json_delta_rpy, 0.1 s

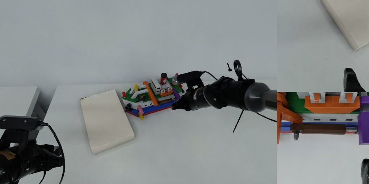R 430 -117 101, 52 17 -84, 31 -95 1, 0. L 227 264 175, 60 -9 -79, -14 -99 0, 26. Camera 37 36 585, 68 1 -73, -1 -100 -3

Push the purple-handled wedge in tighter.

{"right": {"position": {"x": 3.2, "y": 1.0, "z": 0.0}}, "left": {"grip": 0.28}}
